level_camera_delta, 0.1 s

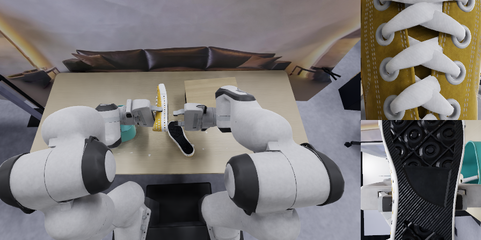R -25 760 376, -100 1 -4, 1 100 -2, 78. L -94 763 400, 100 -1 3, -1 -100 1, 70. Camera 1065, -1 90 44, 100 1 0

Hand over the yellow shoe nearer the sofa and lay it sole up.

R500500500500500500500 L501498500500500501459
